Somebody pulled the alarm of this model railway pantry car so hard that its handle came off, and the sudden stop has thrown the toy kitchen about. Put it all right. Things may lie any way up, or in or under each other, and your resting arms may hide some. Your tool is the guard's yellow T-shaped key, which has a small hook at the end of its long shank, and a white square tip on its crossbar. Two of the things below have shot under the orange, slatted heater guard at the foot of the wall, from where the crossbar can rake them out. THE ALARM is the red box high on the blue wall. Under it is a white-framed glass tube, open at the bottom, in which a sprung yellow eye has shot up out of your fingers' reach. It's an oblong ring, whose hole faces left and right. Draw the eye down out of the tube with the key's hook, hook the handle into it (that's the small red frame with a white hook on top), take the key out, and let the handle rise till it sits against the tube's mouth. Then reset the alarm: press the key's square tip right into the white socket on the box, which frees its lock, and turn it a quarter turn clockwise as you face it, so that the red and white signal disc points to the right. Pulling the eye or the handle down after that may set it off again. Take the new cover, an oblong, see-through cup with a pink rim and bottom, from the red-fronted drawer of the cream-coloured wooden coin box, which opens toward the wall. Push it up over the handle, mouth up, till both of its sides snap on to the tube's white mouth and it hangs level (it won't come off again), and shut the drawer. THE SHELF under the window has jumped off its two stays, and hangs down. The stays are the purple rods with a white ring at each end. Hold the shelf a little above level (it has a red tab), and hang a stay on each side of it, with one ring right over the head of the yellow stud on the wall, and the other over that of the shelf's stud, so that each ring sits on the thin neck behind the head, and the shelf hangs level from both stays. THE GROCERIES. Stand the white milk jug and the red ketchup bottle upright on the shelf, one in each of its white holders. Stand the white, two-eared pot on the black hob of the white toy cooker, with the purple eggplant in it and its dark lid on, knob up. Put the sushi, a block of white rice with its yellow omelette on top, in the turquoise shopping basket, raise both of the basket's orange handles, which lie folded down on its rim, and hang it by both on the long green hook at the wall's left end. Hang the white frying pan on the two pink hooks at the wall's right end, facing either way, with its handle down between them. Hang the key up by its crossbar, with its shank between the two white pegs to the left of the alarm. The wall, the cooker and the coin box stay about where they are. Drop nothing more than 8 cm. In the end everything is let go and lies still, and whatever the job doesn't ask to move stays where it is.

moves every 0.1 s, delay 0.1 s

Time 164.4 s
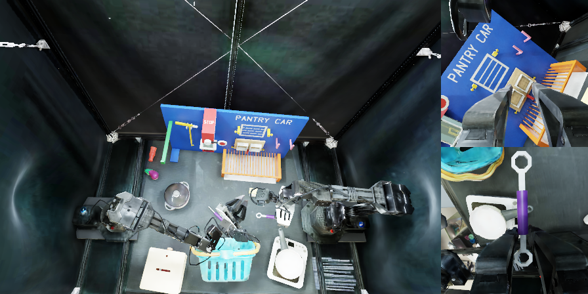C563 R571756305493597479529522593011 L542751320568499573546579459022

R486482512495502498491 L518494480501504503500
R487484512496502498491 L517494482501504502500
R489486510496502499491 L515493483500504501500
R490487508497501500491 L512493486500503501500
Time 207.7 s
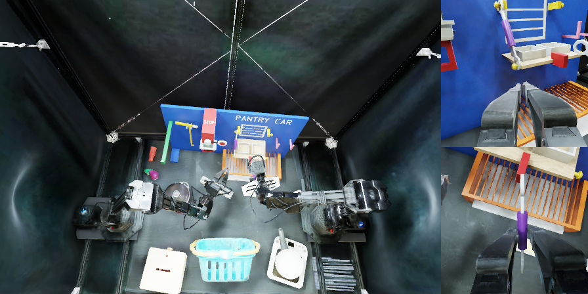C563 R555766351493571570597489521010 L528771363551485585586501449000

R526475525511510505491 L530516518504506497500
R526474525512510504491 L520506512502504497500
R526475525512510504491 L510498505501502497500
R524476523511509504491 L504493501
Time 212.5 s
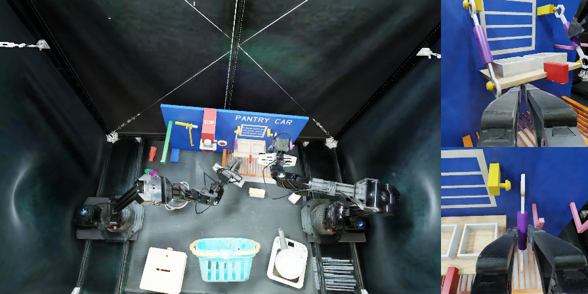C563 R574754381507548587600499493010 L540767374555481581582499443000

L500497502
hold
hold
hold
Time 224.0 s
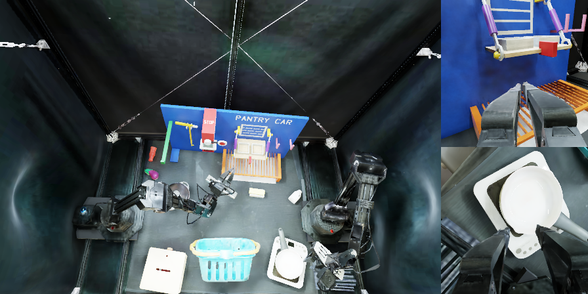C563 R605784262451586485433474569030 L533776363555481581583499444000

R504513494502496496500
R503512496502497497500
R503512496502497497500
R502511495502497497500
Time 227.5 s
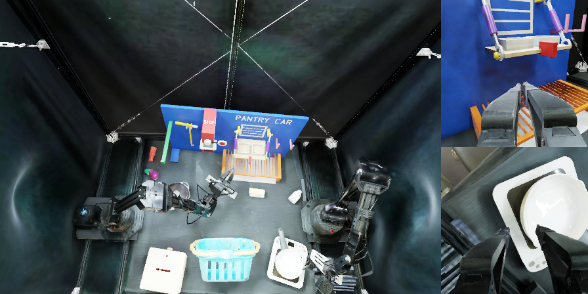C563 R605794255457588480425478562030 L533776363555481581583499444000

R495514499
R495513501
R495513502
R497512502500500501500
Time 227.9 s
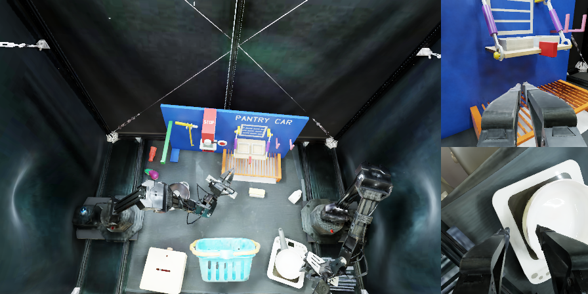C563 R603797254457588479425477562030 L533776363555481581583499444000

R497511502
R497510501
R497510502
R498509503
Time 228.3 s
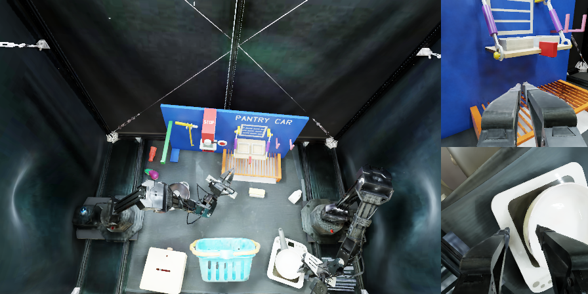C563 R602800253456587479425477562030 L533776363555481581583499444000

R500506504
R501504504
R501503504
R501503504
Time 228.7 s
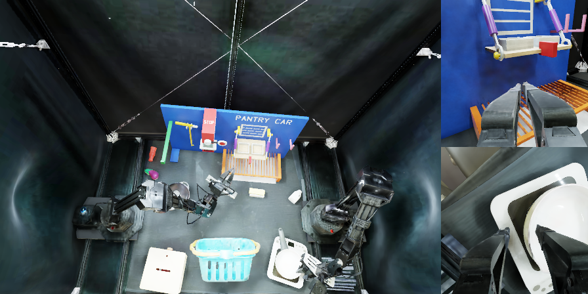C563 R601801253456587479425477562030 L533776363555481581583499444000

R501503504501501499471
R500503503501501499471
R500502502501500499484
hold
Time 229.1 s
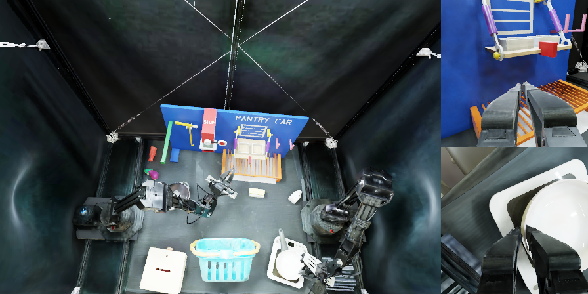C563 R602801254456588480425477562003 L533776363555481581583499444000

hold
hold
hold
hold
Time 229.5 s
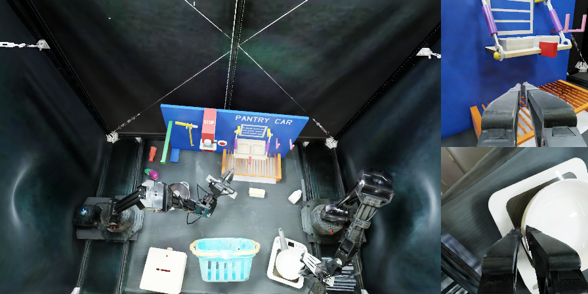C563 R602802254457588480425477562003 L533776363555481581583499444000

hold
hold
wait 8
R500485501500501502498 L505501499496503500514
R499470503500502502498 L511502497493507501510
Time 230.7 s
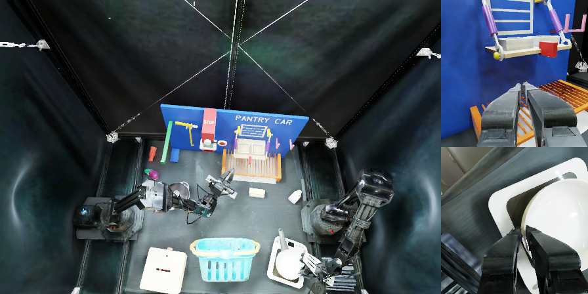C563 R602801255456588481425476562003 L533776363556482581582499443003

R499458502499503503498 L515503496492510503506
R498461505498507508498 L517503494490512504508
R497467511497512513498 L518505492488514505508
R496471515498514516498 L518505489487515506515
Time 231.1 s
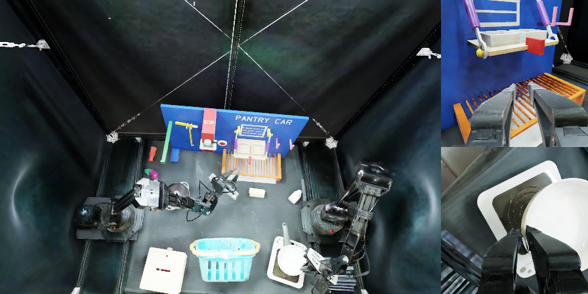C563 R600790258450585484432472568003 L538777361565492575575494434014

R494472517498514517498 L516506488487515508511
R493474520499514517498 L513506485487515508516
R493475522500514517498 L511506483487515509512
R493476523500515517498 L507507482488515510512
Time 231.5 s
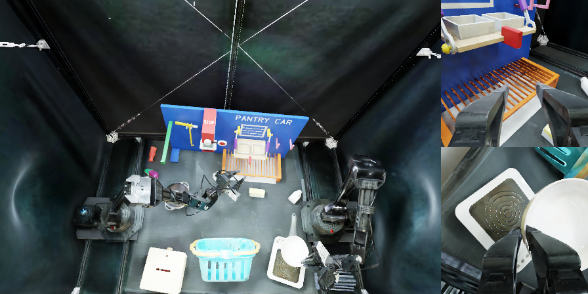C563 R598780265430572495455462581003 L544779356579512560561487422036

R493475523500515518498 L504506481488515510507
R493475523500515518498 L500506481489514511500
R493476523500515518498 L496507480489514512500
R493477524500515518498 L491508480489513514500
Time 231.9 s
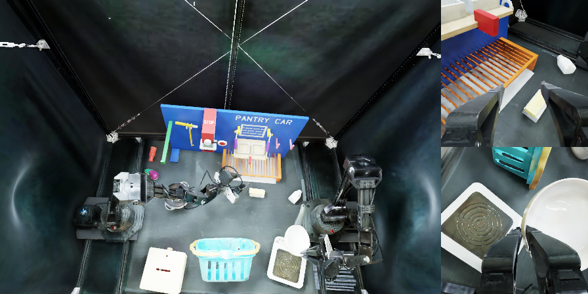C563 R596772274418556509480456588003 L545780349586530542549482415043

R493477525501516518498 L488508480490513514500
R494477524501515518498 L483508481490512515500
R494477525500515518498 L479510481491511516500
R494477525500515518498 L475508482491510517500
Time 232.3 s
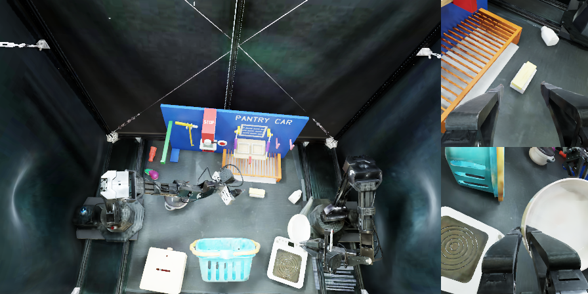C563 R593764282412539526507456589003 L539782342584549524539478411043

R494477526501516518498 L471509484492510518500
R494478527501516518498 L469509486492508517500
R496485518501511512498 L476508492496504514500
R496485518501511512498 L473508493499505515500
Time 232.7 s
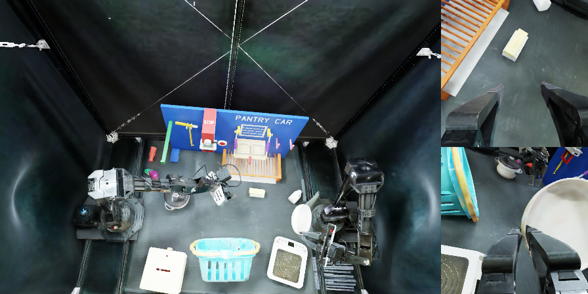C563 R591758290412525540527459587003 L530783337576564511535474410043

R495484521500512514498 L467508493498506517500
R495481526500515516498 L460507493496506519500
R496486520501511512498 L471506496497504514500
R497487519501511512498 L470506498497503513500
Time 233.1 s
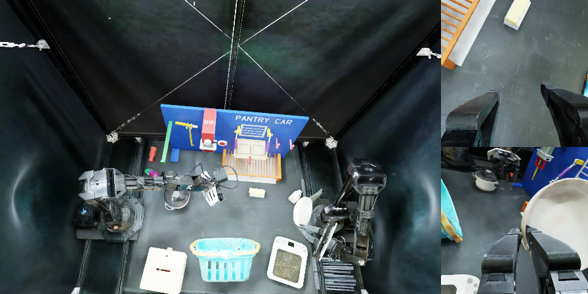C563 R590754297416513552545465582003 L519785334563577505534478409043

R497486521501511513498 L465505497497502515500
R497487519501510512498 L468505498498502514500
R497487519501510512498 L466504499498501514500
R497486520501511513498 L463504499498500516500
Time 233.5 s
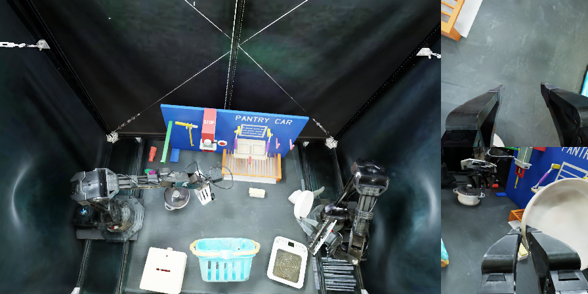C563 R588749304423503563561474575003 L506785333549587500534481408043

R497487519501511512498 L465503500498500515500
R498487520501511512498 L463502501498500515500
R498487521501511512498 L461501501499499516500
R498488520502511512498 L463501501499499515500
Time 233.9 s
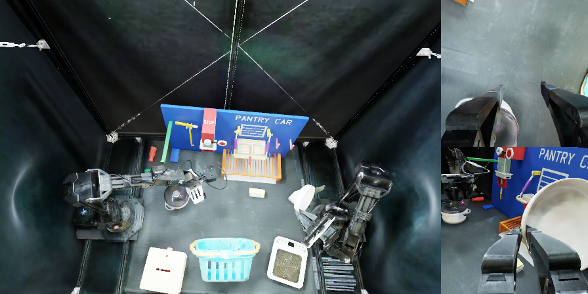C563 R587746310431495572572482567003 L495784333535594499537485408043

R498488521502511512498 L462500501499499515500
R498488521501511512498 L460499502499498516500
R498489520501510511498 L461499503499497516500
R498489521501511512498 L461498503499497516500
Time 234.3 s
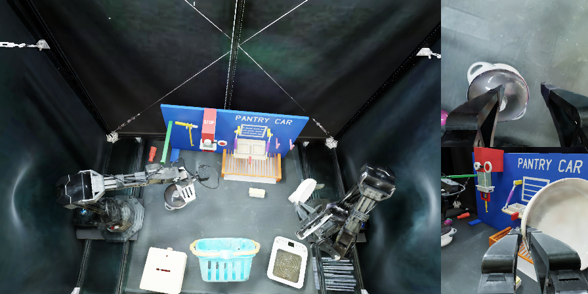C563 R586742318443487581582493557003 L481782334519598499540491409043

R498489521501511512498 L459497503500496516500
R497489520501511511498 L461497502500496515500
R497487523501512513498 L476500501500498510500
R496486527500514516498 L490503500499499506500
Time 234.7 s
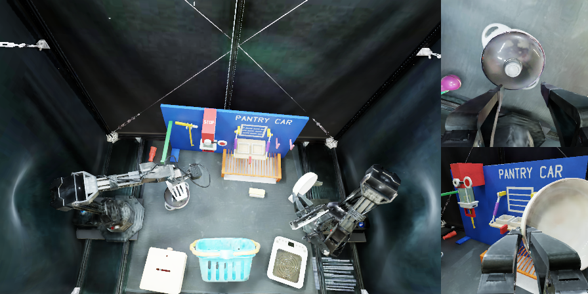C563 R585739326457481588589504545003 L468779335503600500544499410043

R495486531500516517498 L497504499499500504500
R495486532500516517498 L499505500
R495486531500516516498 L500505500
R494486531500515516498 L500505500
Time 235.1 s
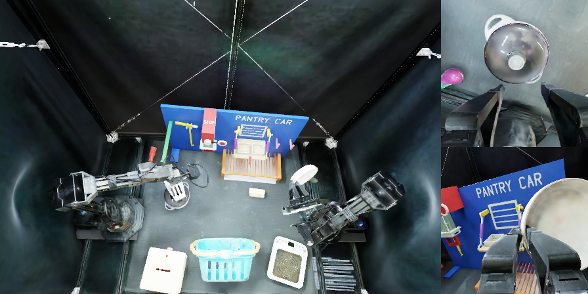C563 R584736337479476595594522526003 L466779335501600500544500410043

R494487532500515517498 L501504500
R494487533500516517498 L501503500
R495488534500516516498
R495488534501516517498
